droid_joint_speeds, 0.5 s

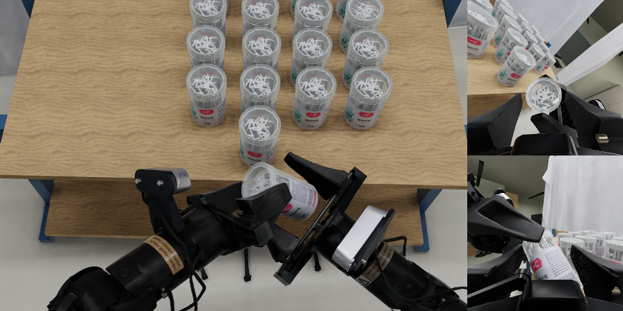R joints 31 74 -32 -22 -53 19, 281 -43 359, 62 76 21, 77 -63 0, 77. L joints -48 74 -60 -16 7 -32, 271 -21 369, 62 -74 -27, -38 -59 71, 66. Camera 5 20 989, 45 -2 -89, -5 -100 0

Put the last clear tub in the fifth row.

[0.00, 0.00, 0.00, 0.00, 0.00, 0.00, 0.63, 0.00, 0.05, -0.03, -0.13, -0.03, 0.13, 0.33]
